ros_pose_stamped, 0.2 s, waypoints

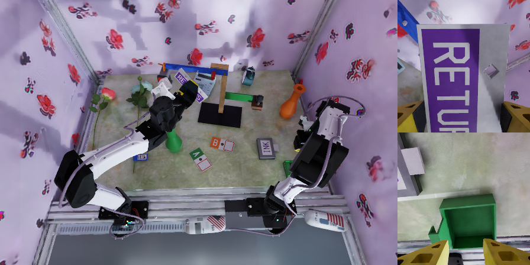R 203 -445 120, -8 7 -99, -10 -99 -6, 28. L 367 15 337, 91 -42 0, -23 -49 84, 60. Camera -188 -22 942, 51 1 -86, -2 -100 -2
right_pose: {position: {x: 0.2025, y: -0.4453, z: 0.1202}, orientation: {x: -0.997, y: 0.049, z: 0.044, w: 0.034}}
right_gripper: {position: 0.0281}
left_pose: {position: {x: 0.3673, y: 0.0148, z: 0.3373}, orientation: {x: 0.680, y: 0.196, z: 0.533, w: 0.464}}
left_gripper: {position: 0.0605}

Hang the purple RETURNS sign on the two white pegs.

right_pose: {position: {x: 0.1637, y: -0.4722, z: 0.0987}, orientation: {x: -0.992, y: 0.000, z: 0.123, w: 0.001}}
right_gripper: {position: 0.0272}
left_pose: {position: {x: 0.3782, y: 0.0182, z: 0.3178}, orientation: {x: 0.674, y: 0.291, z: 0.506, w: 0.452}}
left_gripper: {position: 0.0496}
